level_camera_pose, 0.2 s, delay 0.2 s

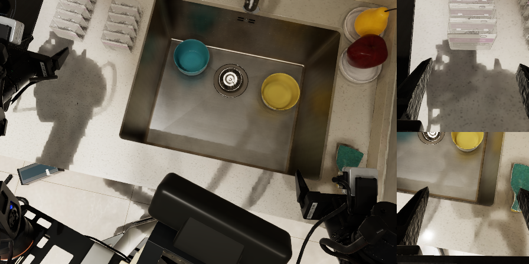R 237 551 -1, 4 71 70, 100 0 -6, 89. L -342 612 294, 23 57 79, 96 1 -28, 83. Camera 903, 0 99 16, 100 0 0
R559638250504571570600500494089 L414653323523557579596501472083

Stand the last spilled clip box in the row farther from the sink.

done
